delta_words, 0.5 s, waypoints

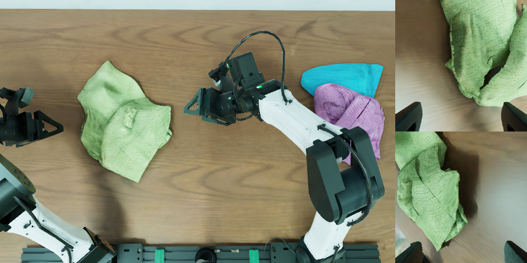R 11 813 339, -73 68 6, 68 73 -1, 65. L -358 805 284, 58 77 25, 80 -60 0, 65. Camera 908, 1 94 33, 100 -2 0

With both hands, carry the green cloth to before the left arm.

R down 2 near 1 tipright 1 open 1 L down 1 tipaway 0 open 1
